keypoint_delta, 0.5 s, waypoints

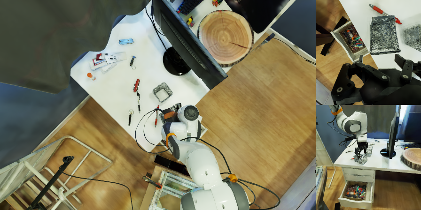R 130 1363 76, -5 100 1, -31 -3 95, 88. Camera 1474, 0 99 10, 100 0 0

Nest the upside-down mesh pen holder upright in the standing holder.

R588519511401470461401473471
